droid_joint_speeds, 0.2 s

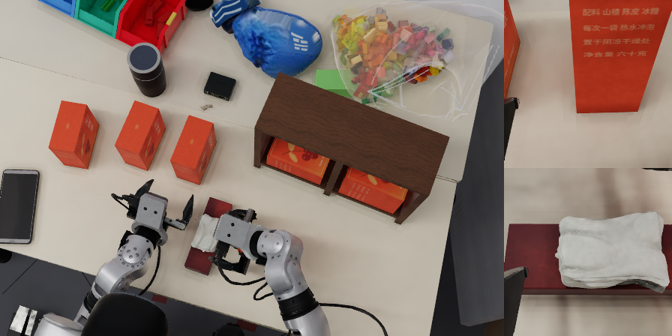R joints -45 -49 26 -11 20 39 67, 273 -45 83, 3 75 -67, 100 -2 2, 82. L joints -15 0 -13 -38 -10 63 19, 331 78 76, 93 -6 -35, -7 -100 0, 82. Camera 42 -174 1392, 28 8 -96, 30 -95 0

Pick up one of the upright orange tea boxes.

[-0.01, 0.01, 0.00, -0.01, 0.00, 0.02, -0.01, 0.00, -0.01, 0.00, 0.01, 0.01, 0.00, 0.00, -0.01, 0.00]
